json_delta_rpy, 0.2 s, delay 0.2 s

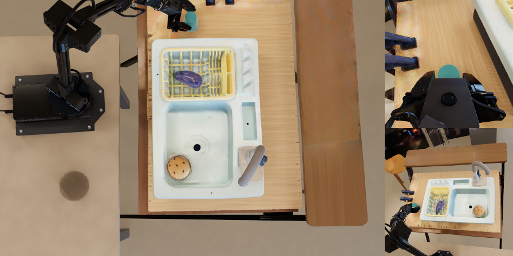R 304 185 20, 72 -19 -67, -27 -96 -1, 46. Camera 274 -295 1229, 2 16 -99, 100 -8 0

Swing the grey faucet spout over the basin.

{"arm": {"position": {"x": -5.7, "y": -2.7, "z": 24.4}, "rotation": {"roll": -1.9, "pitch": 1.8, "yaw": 1.7}}}
